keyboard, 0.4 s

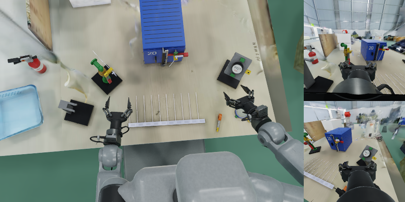R 373 1332 331, -32 59 74, 93 2 38, 89. L -157 1336 290, 5 29 96, 100 -3 -5, 89. Camera 1492, 0 98 20, 100 0 0

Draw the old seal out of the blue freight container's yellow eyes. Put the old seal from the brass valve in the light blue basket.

R> a41 r4 w19 i3 e2 j2 x6 L> a4 f1 w6 q1 l8 x1
